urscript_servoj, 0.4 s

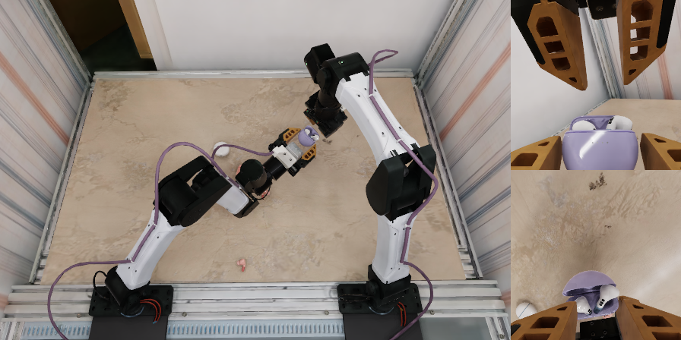R joints 20 115 117 -82 3 72, 395 -171 195, 18 1 -98, -78 -61 -15, 27. L joints -49 138 66 85 1 14, 384 -136 150, 63 -74 24, -69 -68 -26, 49. Camera -167 -7 962, 49 0 -87, -1 -100 -1
servoj([0.3484, 2.0141, 2.0451, -1.4310, 0.0479, 1.2524]) # right
rq_move(181) # right
servoj([-0.8515, 2.4017, 1.1541, 1.4862, 0.0097, 0.2393]) # left
rq_move(121) # left

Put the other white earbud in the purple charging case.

servoj([0.3377, 1.9920, 2.0657, -1.4986, 0.0648, 1.2468]) # right
rq_move(178) # right
servoj([-0.8507, 2.3996, 1.1509, 1.4535, 0.0114, 0.2420]) # left
rq_move(240) # left
